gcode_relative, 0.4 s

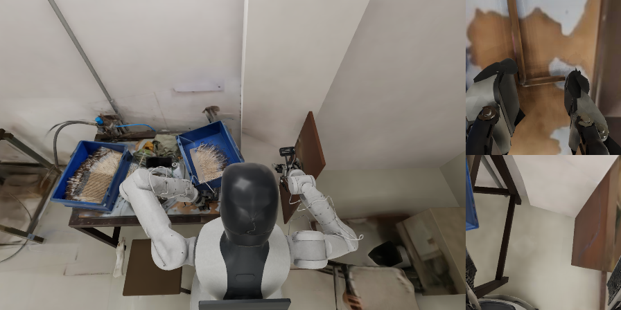R 459 -249 290, 79 10 -60, 12 -99 0, 120. L 337 165 20, 1 -43 -90, -100 -1 0, 37. Camera -163 40 1395, 52 -2 -85, -3 -100 1

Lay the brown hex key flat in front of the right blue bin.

T2 G91 G1 X-0.1 Y0.8 Z-3.5 A0.1 B-0.1 C0.0 S33.4
